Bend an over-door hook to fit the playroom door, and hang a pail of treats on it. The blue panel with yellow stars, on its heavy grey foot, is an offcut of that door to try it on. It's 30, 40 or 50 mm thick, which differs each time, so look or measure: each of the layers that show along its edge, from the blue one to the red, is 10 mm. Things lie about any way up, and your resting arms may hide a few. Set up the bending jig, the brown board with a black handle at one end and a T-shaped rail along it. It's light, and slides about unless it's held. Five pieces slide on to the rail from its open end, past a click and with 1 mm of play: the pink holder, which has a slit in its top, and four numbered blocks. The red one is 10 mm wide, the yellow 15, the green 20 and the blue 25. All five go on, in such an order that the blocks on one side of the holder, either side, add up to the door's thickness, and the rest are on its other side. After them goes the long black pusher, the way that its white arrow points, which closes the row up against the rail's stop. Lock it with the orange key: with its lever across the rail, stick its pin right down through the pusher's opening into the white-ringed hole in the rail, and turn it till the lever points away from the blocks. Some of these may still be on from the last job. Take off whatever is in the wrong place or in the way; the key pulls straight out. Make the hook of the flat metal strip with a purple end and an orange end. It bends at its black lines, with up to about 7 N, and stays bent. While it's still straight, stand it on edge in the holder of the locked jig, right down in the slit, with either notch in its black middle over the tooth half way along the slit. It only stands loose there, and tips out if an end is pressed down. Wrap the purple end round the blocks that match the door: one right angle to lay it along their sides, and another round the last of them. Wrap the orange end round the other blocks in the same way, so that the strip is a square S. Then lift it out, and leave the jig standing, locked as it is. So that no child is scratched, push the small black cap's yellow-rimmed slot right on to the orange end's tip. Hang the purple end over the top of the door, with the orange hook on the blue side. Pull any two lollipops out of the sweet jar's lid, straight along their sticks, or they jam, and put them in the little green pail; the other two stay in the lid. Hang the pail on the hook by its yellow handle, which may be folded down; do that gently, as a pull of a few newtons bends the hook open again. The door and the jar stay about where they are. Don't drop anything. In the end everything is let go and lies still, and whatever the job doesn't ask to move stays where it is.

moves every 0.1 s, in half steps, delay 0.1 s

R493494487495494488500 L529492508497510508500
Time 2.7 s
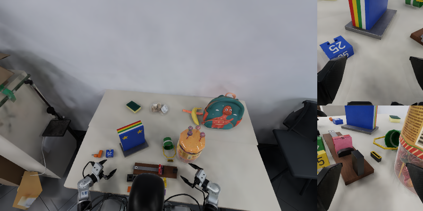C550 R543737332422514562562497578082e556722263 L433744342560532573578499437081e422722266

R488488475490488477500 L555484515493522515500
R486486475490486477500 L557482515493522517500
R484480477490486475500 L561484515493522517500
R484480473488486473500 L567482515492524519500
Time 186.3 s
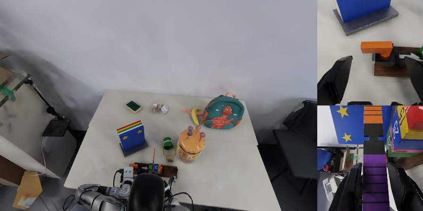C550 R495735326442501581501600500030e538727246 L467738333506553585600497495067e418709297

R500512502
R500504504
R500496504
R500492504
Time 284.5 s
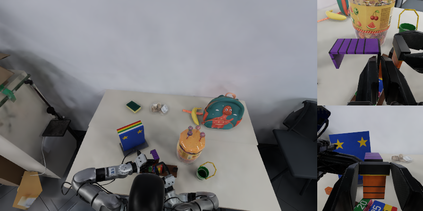C550 R504715333463478590591510540044e562710289 L500717338588527539541498409003e417690306

R502490502 L494518499497500508497
R500490502 L496516498497498508497
R500492502 L496512500
R500494502 L498508500
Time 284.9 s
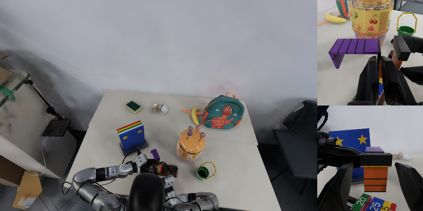C550 R505716333463478590591510540052e562711288 L500717337588528539541498409003e417690306

R500496500
hold
R496516500490500497500
R494534500481498494500
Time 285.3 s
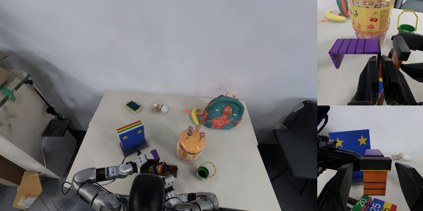C550 R505715333463478590591511540052e562711288 L500718337588529539541498409003e417690306

R496532500481498494500
R494532500483498493500
R494530500483498493500
R492532501481498494500
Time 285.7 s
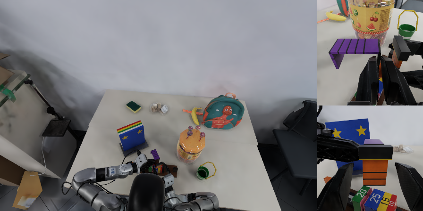C550 R504720333462488592591512539052e562710289 L500718337587529539541498409003e417690306

R494524500488498495500
R494520500490498495500
R494518502490498497500
R494520502490498495500
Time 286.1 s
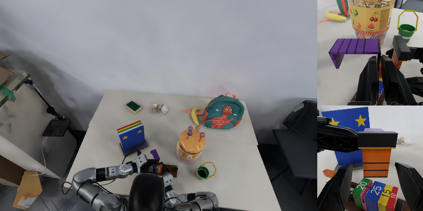C550 R503724334461495592591512539052e562710289 L500718337587529539541498409003e417690306

R494520502490498497500
R494520502490498495500
R496516500492498497500
R498512500494498497500
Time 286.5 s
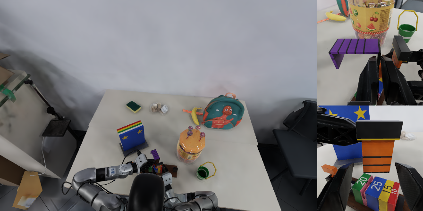C550 R503726334461501592591513539052e562710290 L500718337587529539541498409003e417690306

R498506498
R498504498498498498460
R500502498500498498460
R500502498500498500461
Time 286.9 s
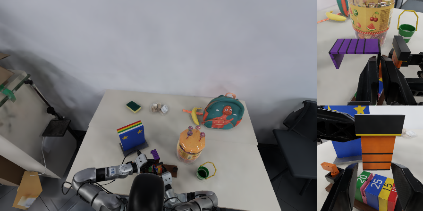C550 R503727334461503592591513539035e561710290 L500718337587529539541498409003e417690306

R498502498500498500471
R498502498500500500471
R498500498500500500471
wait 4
L500498500500500500514
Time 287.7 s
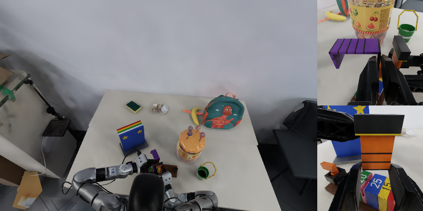C550 R503727334461503592591513539030e562710290 L500718337587529539541498409003e417690306

L500498500500500500512
L500498500500500500509
hold
hold
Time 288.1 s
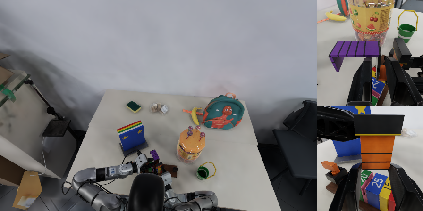C550 R502728334460503592591512539030e561710290 L500718337587529539541498409014e417690305

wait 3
L473494488
L446486476
L456486478
L459494491496502494500
L448504506491500491500
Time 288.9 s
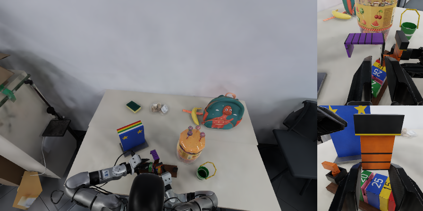C550 R502727334460503592591513539030e561710290 L492716335587529541543498410014e413685298

L435510517491494493500
R489478513506500496490 L434518526492492495500
R476454524511500493490 L434522528492492495500
R467436533515498491490 L423528536490488495500
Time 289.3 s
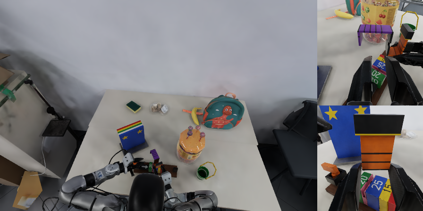C550 R502725335460501592591511539030e561710291 L482717338587527541544494411014e411682293

R476458522509498493490 L446522527492492497500
R476462524507500493490 L441520519494492499500
R468456531507502491490 L431522516496494500500
R459442539513502491490 L413526519496492502500
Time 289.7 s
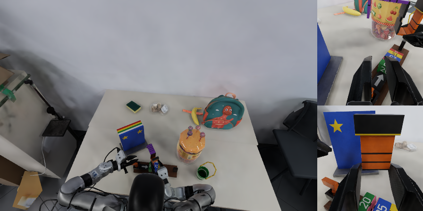C550 R496715341459496591591503541030e558707298 L471720342586526544548489413014e411681291

R474462528507502493490 L439518513498494502500
R473468532505502494490 L434516507499494506500
R467462541505504494490 L426518500499496508500
R454452550507504493490e455488542 L408522502499494510500
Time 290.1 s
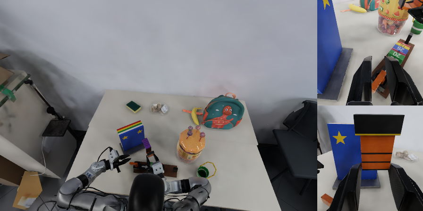C550 R491709345459494591591499541030e554705304 L462721344585527545549490413014e411681290

R473470538503506494490e470496525 L434516501499496506500
R473470542502504496490 L431514496501498510500
R466462549500502496490 L423514488501500514500
R450454556 L406516484502500520500
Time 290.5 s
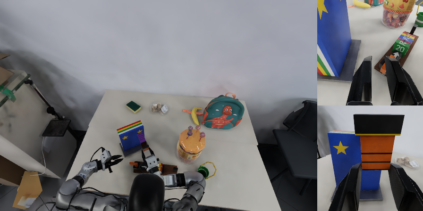C550 R484704351460493591592496540030e548704309 L451723344584530545549493413014e411680289

R469470543 L431512488499498514500
R470482545494500500490 L459510493499496508500
R466488549490498501490 L482508496496496504500
R458484550490494503490 L486508497496496502500
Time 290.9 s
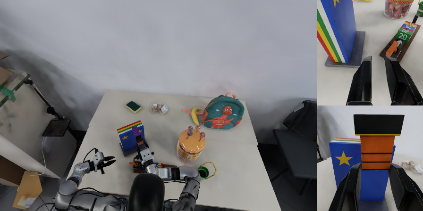C550 R477701358458497591591496542030e542701314 L443723342583534545548498412014e411680288

R468486547492496503490 L486508497496496502500
R481486536 L486510497496496502500
R484490529498500502490 L490508499
R488492525 L494504499
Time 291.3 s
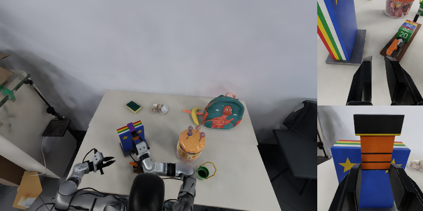C550 R471701364455502589589499545030e537699316 L441724342582535545549497413014e411679288

R488492525
R490490523502500502490
R490488521
R492486521502500504490
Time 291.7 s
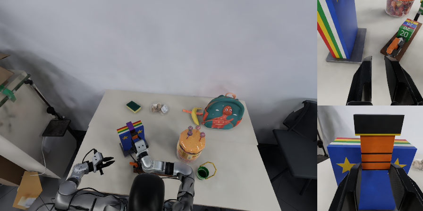C550 R470703367455504589589499545030e535700316 L441725342582536545549497413014e411679288

R490486521
R494486519
R495484512
R499480510
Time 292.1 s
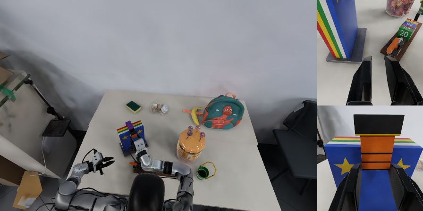C550 R469704369455504589589500546030e533700317 L441725342582536545550497413014e411679288

R497480506
R499480506
R499480506
R499482506
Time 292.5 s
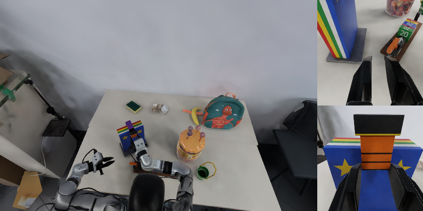C550 R468704369455503589589500545030e533700317 L441725342582536545550497413014e411679288

R500488504
R500494502
hold
hold
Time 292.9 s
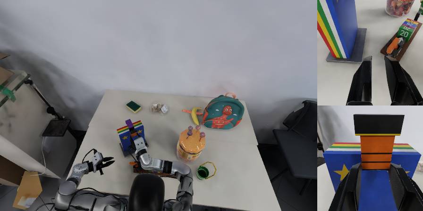C550 R468702370455502589589500545030e533700317 L441725342582536545550497413014e411679288

R498504502
R496510504
R496512504498500502490
R496518502
R498524502
